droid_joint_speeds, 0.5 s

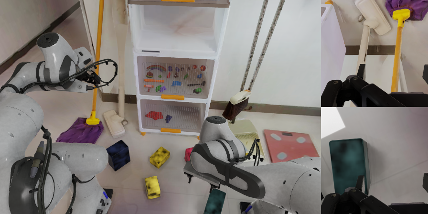R joints 20 -54 61 -168 63 110 50, 47 -99 146, -20 4 -98, 39 92 -4, 89. L joints 3 -62 7 -159 3 127 7, 354 438 413, 50 -1 -87, 2 100 1, 89. Camera -424 30 1002, 74 7 -66, 9 -100 1

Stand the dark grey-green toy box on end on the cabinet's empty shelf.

[0.50, -0.45, 0.28, -0.02, -0.18, -0.19, 0.53, 0.00, 0.00, 0.00, 0.00, 0.00, 0.00, 0.00, 0.00, 0.00]
